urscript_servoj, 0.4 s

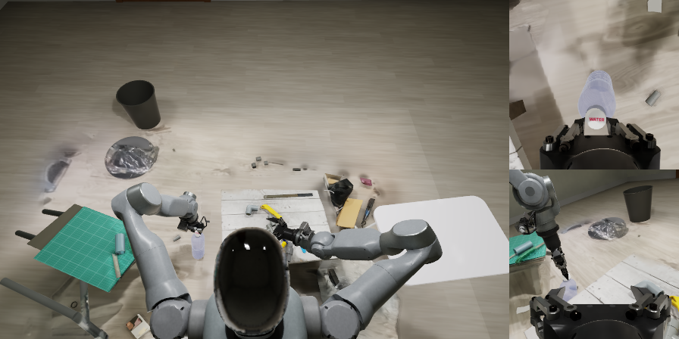R joints -145 -38 67 113 85 21 -1, 420 -15 165, 41 82 -40, 82 -53 -23, 96. L joints 135 62 -44 -85 40 -26 6, 450 303 -4, 0 -1 -100, 25 97 -1, 30. Camera -96 -15 1413, 55 2 -84, 2 -100 -1
servoj([-2.5245, -0.6606, 1.1677, 1.9805, 1.4873, 0.3731, -0.0114]) # right
rq_move(3) # right
servoj([2.3498, 1.0783, -0.7650, -1.4912, 0.6925, -0.4554, 0.0997]) # left
rq_move(175) # left

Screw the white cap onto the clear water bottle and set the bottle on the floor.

rq_move(0) # right
servoj([2.3720, 1.0825, -0.7698, -1.4762, 0.6955, -0.4472, 0.0964]) # left
rq_move(255) # left
